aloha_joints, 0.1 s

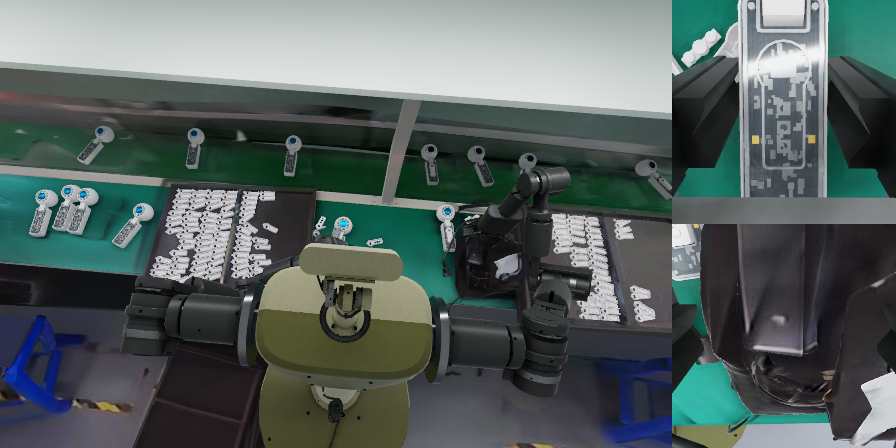R joints -51 59 87 -105 41 138 17, 403 -425 112, 1 0 -100, -3 -100 0, 78. L joints -102 -113 165 -98 18 111 -56, 388 38 31, 42 -8 -90, -20 -98 -1, 39. Camera -199 12 1249, 48 3 -88, 9 -100 2
[-1.779, -1.965, 2.874, -1.711, 0.323, 1.934, -0.984, 0.50, -0.896, 1.032, 1.512, -1.828, 0.713, 2.413, 0.299, 1.00]

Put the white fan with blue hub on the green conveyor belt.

[-1.851, -1.990, 2.799, -1.699, 0.279, 1.958, -0.947, 0.46, -0.896, 1.032, 1.512, -1.828, 0.713, 2.413, 0.299, 1.00]
